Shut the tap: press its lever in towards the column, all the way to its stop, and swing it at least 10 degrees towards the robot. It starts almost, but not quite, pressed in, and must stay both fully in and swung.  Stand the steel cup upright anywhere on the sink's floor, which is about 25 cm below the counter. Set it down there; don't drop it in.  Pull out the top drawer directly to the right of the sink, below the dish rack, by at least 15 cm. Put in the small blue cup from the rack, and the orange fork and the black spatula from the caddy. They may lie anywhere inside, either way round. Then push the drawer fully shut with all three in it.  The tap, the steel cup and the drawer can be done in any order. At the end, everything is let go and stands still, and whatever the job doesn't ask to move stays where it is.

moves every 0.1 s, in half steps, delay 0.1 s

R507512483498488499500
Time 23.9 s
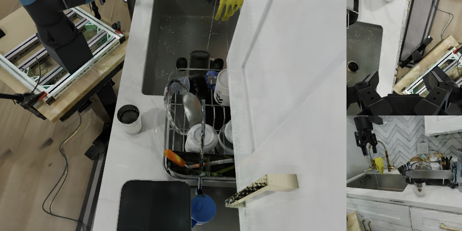C563 R441603388501600502401501488085

R513524468497478497500
R523544440495458495500
R527558426495448495500
R531570411493438494500
R533572410493436494500
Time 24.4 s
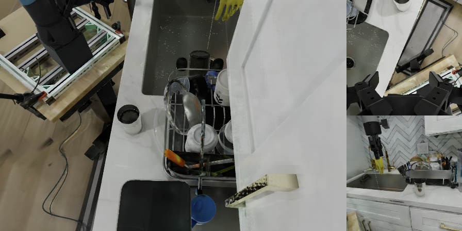C563 R446611376504600498408503461085

R534574406494434492500
R534576408494434492500
R534576408494434492500
R533576410494434492500
R534574408494434492500
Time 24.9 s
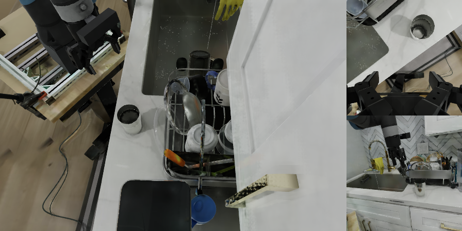C563 R454627354512599496440504420085

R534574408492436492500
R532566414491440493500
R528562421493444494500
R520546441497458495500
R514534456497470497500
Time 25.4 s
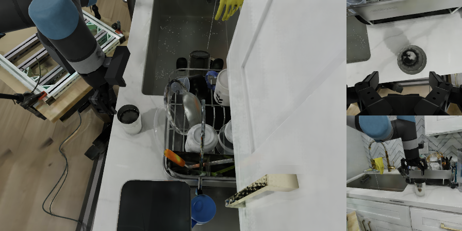C563 R461641334519598498485501401085

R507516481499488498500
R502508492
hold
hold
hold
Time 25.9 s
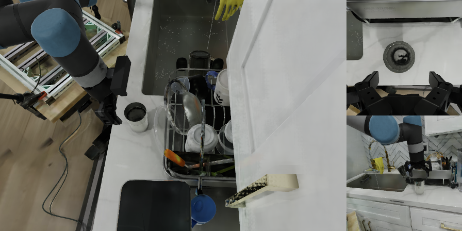C563 R463644330521598498494500400085

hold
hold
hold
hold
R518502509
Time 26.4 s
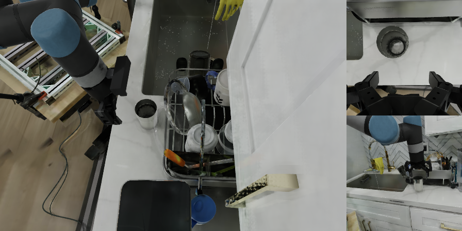C563 R463644330521598499494500400085

R539504517
R560506523
R566508523
R557524518
R546538513
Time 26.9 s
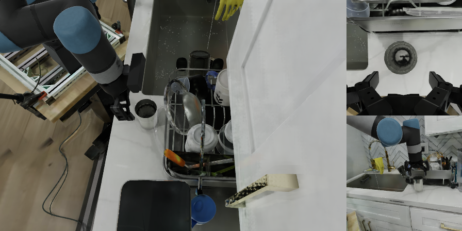C563 R471646334521598499493501400085

R530550504
R520552502
R513548499
R510542501
R508524502
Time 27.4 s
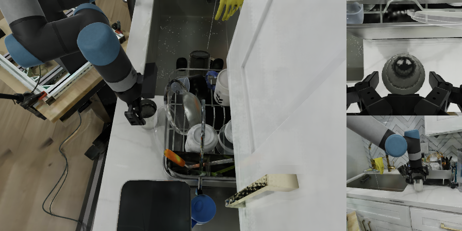C563 R478656335521598499493500400085

R503512503
R503502503
hold
hold
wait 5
R500498500499498502460
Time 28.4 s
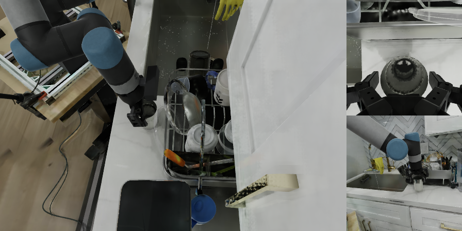C563 R479659335521598499493500400085

R500498500499498502460
R498476499500500500460
R498452499500500500460
R497436510500500500460
R497436520500500500460
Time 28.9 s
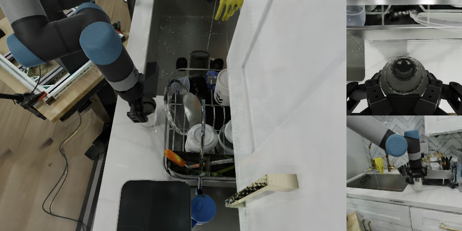C563 R478655336520598499494501400064

R500456546500500500460
R503472565
R506486599
R504486619
R506486636
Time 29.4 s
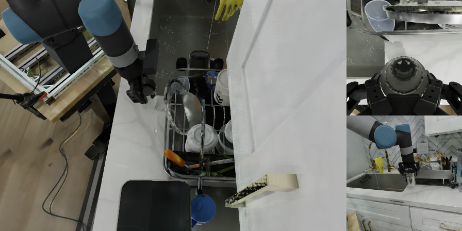C563 R479647350520598500494501400064

R507486639
R518490638
R528496637
R550504628
R566512622
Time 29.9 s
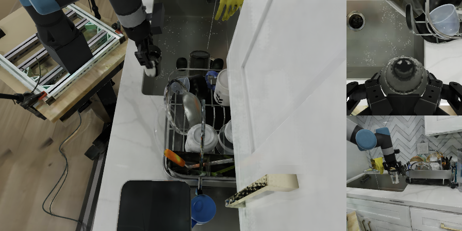C563 R483646382520598500494501400064

R588522603
R598530594
R611534579
R615536573
R613548563
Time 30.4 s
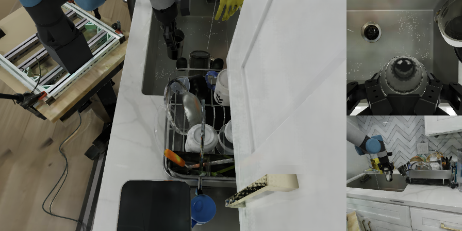C563 R504653405520598500494501400064

R608562559
R591588546
R579604538
R554622521
R540630511
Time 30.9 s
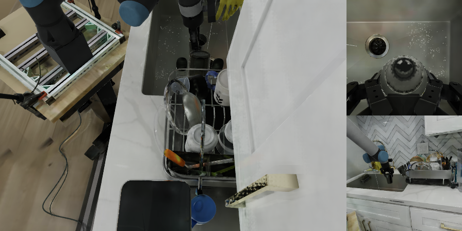C563 R524669416520598499494501400064

R525636501
R521636498
R518634495
R518632495
R514608496
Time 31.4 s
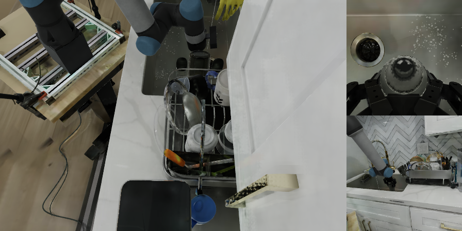C563 R530703417520598499494501400064

R511586499
R507556498
R504542499
R503518497
R503506497
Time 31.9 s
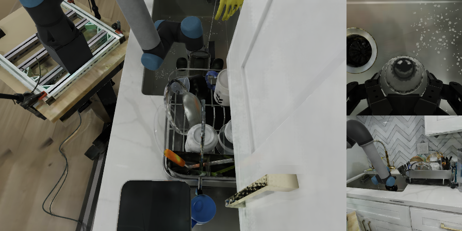C563 R531720417520598500494501400064

R505498497
R505498497
R505498497
hold
hold
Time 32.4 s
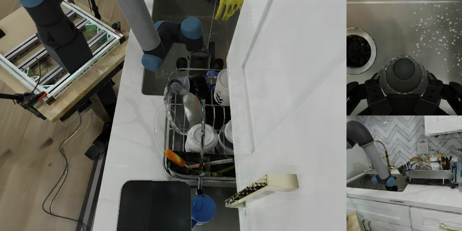C563 R532720417520598499494501400064

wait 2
R500500500498500499521
R500498500500500500521
R494476500500500500521
R489456501500500500513
R484414500499500498500
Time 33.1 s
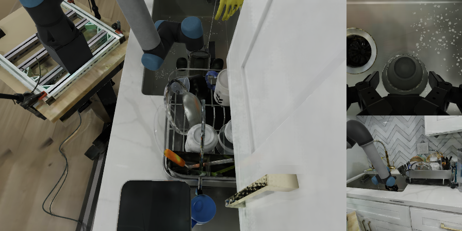C563 R531718417520598499494500400084

R482390499499500496500
R484368498499500489500
R491364495498500485500
R497360495499502481500
R503358497499502481500
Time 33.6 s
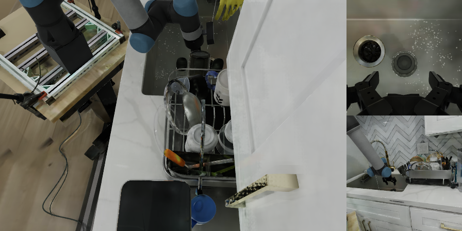C563 R528695417525597498494500400084

R514362502499500475500
R523364506497500472500
R539368511499500466500
R550368514498500462500
R557372518499500460500
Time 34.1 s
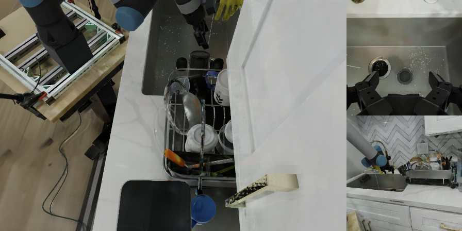C563 R534661417546589497494500400084

R559372519497500460500
R559386519498500462500
R559398519498500464500
R573428520498500468500
R585450522497500472500
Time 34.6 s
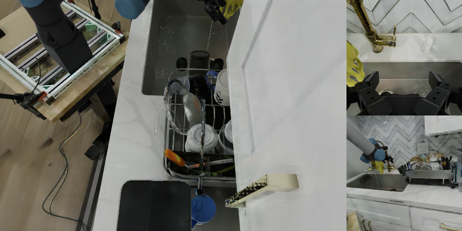C563 R548636421570571496494500400084

R595486522498500477500
R595504522499500481500
R578514519500500485500
R558510516501500490500
R527504507
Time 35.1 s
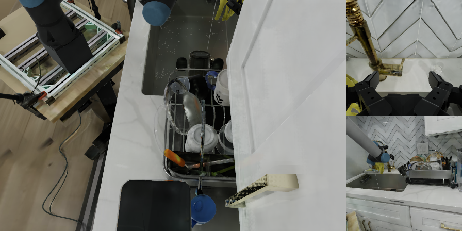C563 R568633426581559495494500400084

R513502504
hold
hold
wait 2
R516512500500500500460
R533524501500500500460
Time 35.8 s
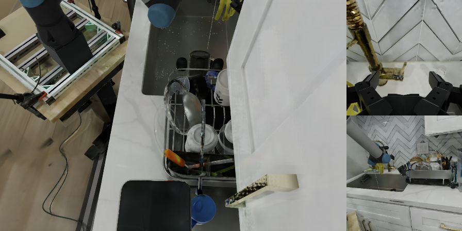C563 R570634426582557495494500400083

R550536499500500500460
R552538500500500500463
R548536501500500500479
R541532501500500500490
R525518501
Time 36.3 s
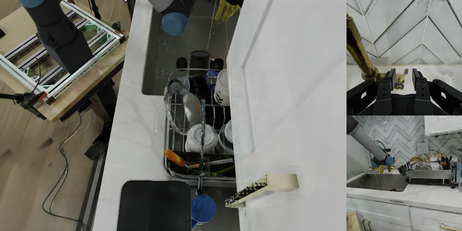C563 R581641426582557495494500400030

R510508501
hold
hold
R499500502500500500470
R498500501500500500470
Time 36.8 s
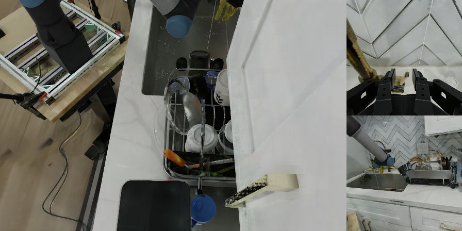C563 R583643426582557495494500400029

R487504501500500500472
R479508502500500500488
R471510507500500500490
R469514506499500502490
R469516508499498502490
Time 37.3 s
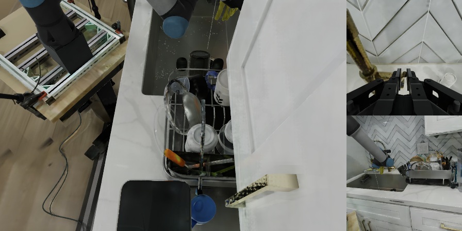C563 R579644426582557494493500400010

R471518507
R481514507
R490510506
R496506505
R496506505
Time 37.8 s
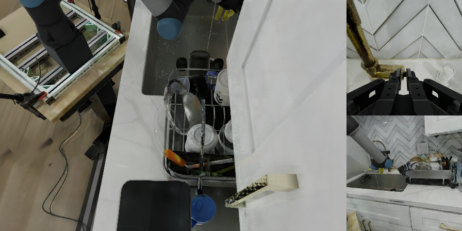C563 R576646427582557494494499400009

R496506505
R496506505
R496506505
R496506505
R496506505
R496506505
R496506505
R496506505
R496506505
R495506505502500501540
R495506505502500501540
R476492506501500502540
R459476507499498502528
R423452501501500502516
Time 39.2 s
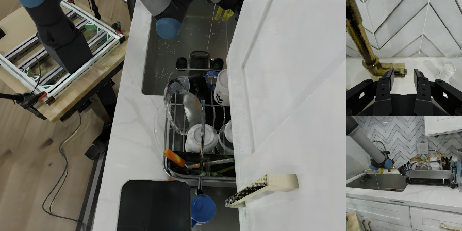C563 R573645427582558495494500400040

R402440494503502503500
R379444473510508507500
R374456459514512508500
R370470445518516511500
R371472441517518513500
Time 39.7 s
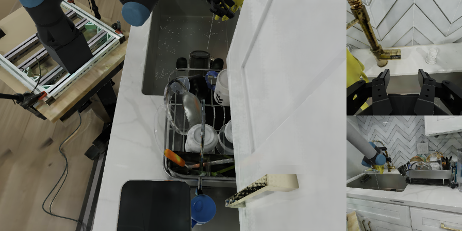C563 R549635423578562495489506401050

R370476437519518514500
R370476437519518514500
R374482432520518512500
R375484428520520510500
R379492421521522508500
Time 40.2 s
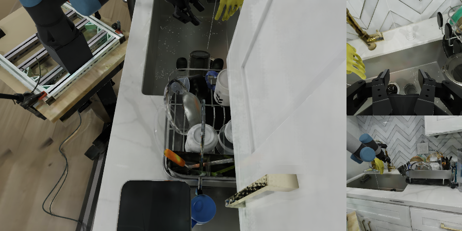C563 R520631410570571495474519405050

R382496417521522508500
R386502410519522507500
R389506407519524505500
R394510402519526505500
R400514397522526504500
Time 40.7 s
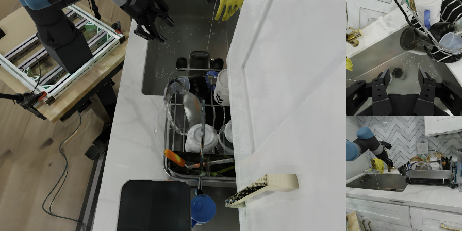C563 R494631390565576496457532416050

R402518396522526504500
R402520396522528502500
R402520396520528503500
R403518392520528503500
R406522391520526503500
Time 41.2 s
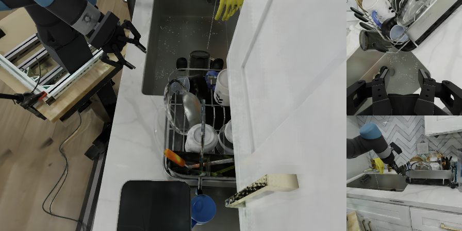C563 R471636367561579496440544433050

R410528390520526502500
R415538389521526500500
R417544390521528500500
R423552389521526500500
R427558390519526499500
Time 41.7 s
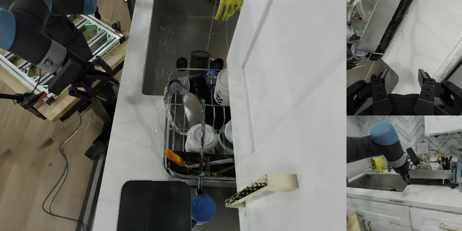C563 R452644343560580497428553456050

R435566391519524499500
R437572391518526497500
R445578391518524497500
R447584392518524495500
R451586393518522497500
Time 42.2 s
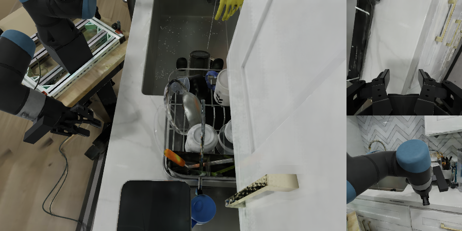C563 R438661319561579498422559478050

R450588395516522494500
R458594399516522496500
R464600405516520496500
R482614422511516497500
R497624437507510498500
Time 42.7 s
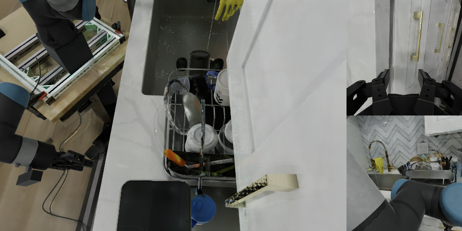C563 R429683296563577499423563499050

R513624460502506499500
R521618470
R519588484
R514564487
R507528491
